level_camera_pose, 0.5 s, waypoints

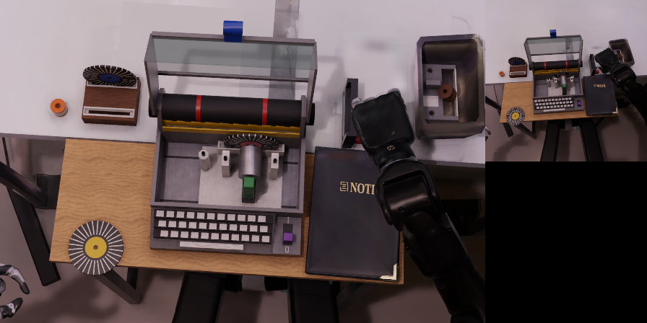R 193 1155 403, -22 94 24, -25 -30 92, 25, tips -28 91 161, -33 138 175, -34 100 113, -51 109 108, -69 116 101. L -348 1211 137, 94 9 -32, 24 49 84, 16, tips -11 114 151, -9 160 146, 8 124 97, 22 122 94, 44 125 93. Camera 1267, 0 96 28, 100 0 0
R548789351478594524475470592025t500500500i500500500m500500500r500500500l500500500 L413803284594509468524549584016t500500500i500500500m500500500r500500500l500500500

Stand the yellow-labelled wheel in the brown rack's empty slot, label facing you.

R553800361447585499506505600021 L420805284599489509503577563022i500499500
